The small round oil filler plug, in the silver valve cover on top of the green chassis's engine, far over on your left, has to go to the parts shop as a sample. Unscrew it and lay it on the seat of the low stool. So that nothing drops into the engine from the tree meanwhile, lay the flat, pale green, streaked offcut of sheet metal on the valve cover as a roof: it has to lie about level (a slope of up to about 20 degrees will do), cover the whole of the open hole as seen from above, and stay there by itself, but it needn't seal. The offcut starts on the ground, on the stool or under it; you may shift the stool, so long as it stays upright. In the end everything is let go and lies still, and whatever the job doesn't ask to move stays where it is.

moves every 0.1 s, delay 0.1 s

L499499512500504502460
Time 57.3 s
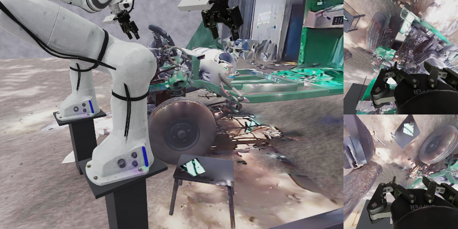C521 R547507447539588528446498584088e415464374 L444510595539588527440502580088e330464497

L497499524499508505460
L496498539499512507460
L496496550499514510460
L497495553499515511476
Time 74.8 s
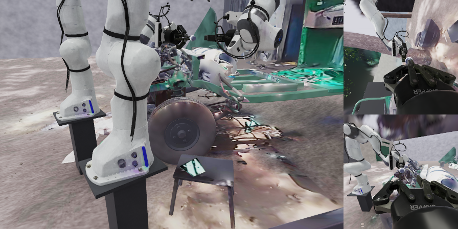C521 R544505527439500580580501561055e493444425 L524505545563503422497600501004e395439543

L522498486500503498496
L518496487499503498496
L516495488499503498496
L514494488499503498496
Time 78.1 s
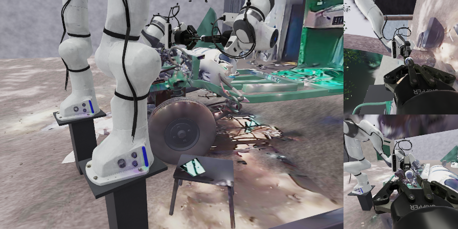C521 R540506532438502578578501562055e493444427 L536505538560500420500600500004e406442542

R495497516502503501500
R496497514502503501500
R497496511502503501500
R497496511502503501500
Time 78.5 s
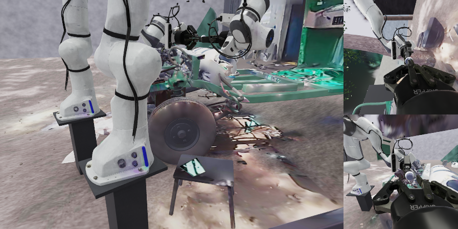C521 R538507536438503578578501562055e492444428 L536505538560500420500600500004e406442542

R496495511502503502500
R495495512502503502500
R495495511502503502500
R496496509502503502500
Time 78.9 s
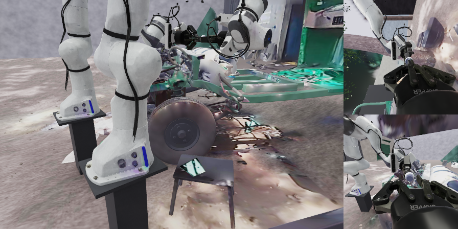C521 R537507538438502578578500562055e492444428 L536505538560500420500600500004e406442542

R498496506502503502500
R499496505502503502460
R500496504502503502460
R500496504502503502460
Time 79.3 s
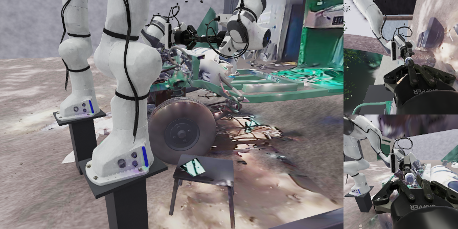C521 R537507538438502579579500562047e492444428 L536505538560500420500600500004e406442542

R498497503502502501460
R499498502501502501470 L498500498
R499498501501501501470 L499500497
R499498501501501500470 L499500497
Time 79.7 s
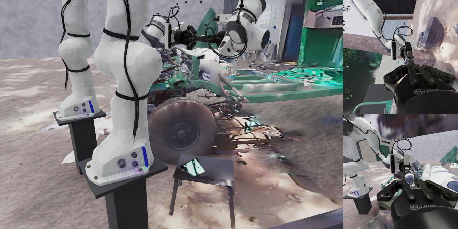C521 R537506539439501579579501561030e492444428 L536505539560500420500600500004e406442542

R499498500 L499500496
R499498500 L499500496
R499498500 L499500496
R499498500 L499500496
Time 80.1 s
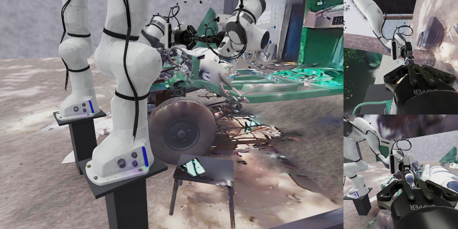C521 R537506539440500580580501560030e492444428 L536505539560500420500600500004e406442542

R499498500 L499500496
R499498500 L499500496
R499498500 L499500496
R499498500 L499500496
R499498501 L499500497
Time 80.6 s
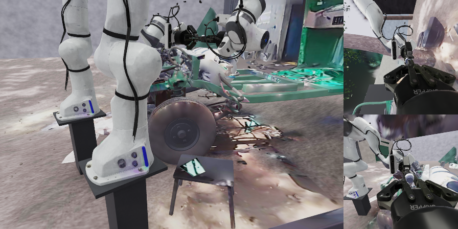C521 R537506539440500580580501560030e491444428 L536505539560500420500600500004e406442542

L499501497
L499501497
L499502497
L499502497
L499502497
L499502497
L499502497
L499502497
L499502497500500501540
L499502497500500501540
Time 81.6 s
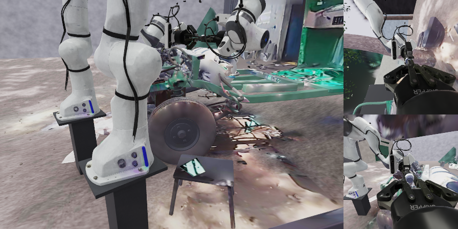C521 R537506539440500580580500560030e491443428 L536504539560500420500600500004e406442542

L499502497500500501540
L499503500500500501533
R500497500 L499506501500500502520
R501498498 L500506503500500502506
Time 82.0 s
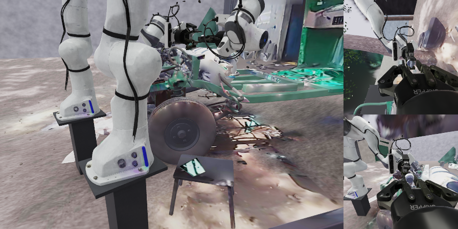C521 R536506540440500580580500560030e491443428 L536504537559499419500600499047e405442542

R503502496 L502502511
R503504495 L503499514
R503504495 L503498513
R502504495 L503498510
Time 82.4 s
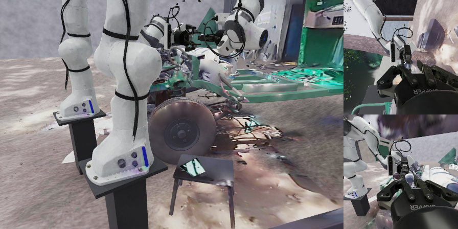C521 R536505540440500580580499560030e491443428 L535505536559500419499600499050e405442541

R501504496 L503498506
R499504497 L503499503
R498504498 L502500500
R497503498 L502501500
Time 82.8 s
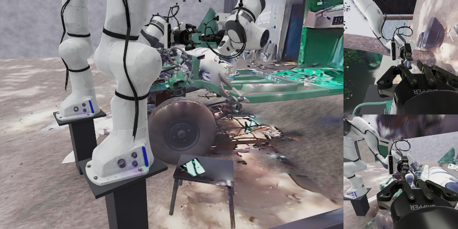C521 R537505540441500581581499559030e491443428 L535504538560500420500600500050e405442542

R498502499 L502502500
R505502490 L501501499
R513502481
R521505470
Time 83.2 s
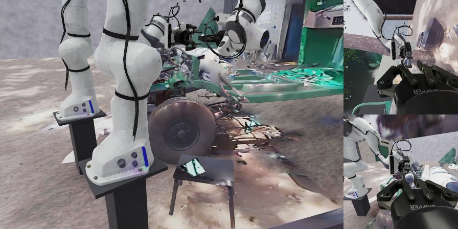C521 R537505538440500580580500560030e491443427 L536505539560501420499600500050e406442542

R526508463
R527511461
R522519463498498497490 L495503496503502499500
R516527466497496495490 L491506493505503499500
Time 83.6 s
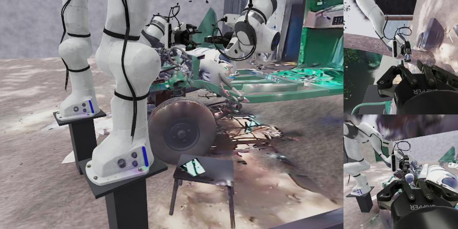C521 R544507527440500580580502560030e493444426 L536505538559501420499600500050e406442542

R512532469497495493490 L488509491508504499500
R509525480498495493490 L490506492506503498500
R508528481498495493490 L487507489509504497500
R507531480498494492490 L483510485512506497500
